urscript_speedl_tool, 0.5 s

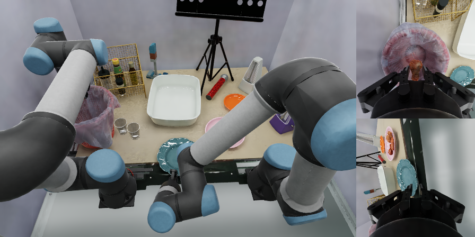R -20 803 393, 11 68 72, -10 73 -68, 22. L -410 596 666, 0 100 0, 99 0 11, 37. Camera 867, -1 75 67, 100 1 0

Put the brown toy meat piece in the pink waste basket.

speedl(in_tool([0.000, 0.000, 0.000, 0.00, 0.00, 0.00]), a=5) # right
rq_move(189) # right
speedl(in_tool([0.041, 0.000, 0.177, 0.00, 0.00, 0.00]), a=5) # left
rq_move(255) # left
